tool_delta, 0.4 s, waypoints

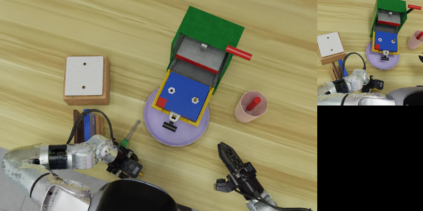R 154 795 110, -54 0 84, -1 100 0, 28. L -76 963 71, 40 88 -24, 50 0 87, 44. Camera 978, 0 97 26, 100 0 0

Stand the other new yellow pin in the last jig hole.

R500500500500500500501 L500500506500500500501
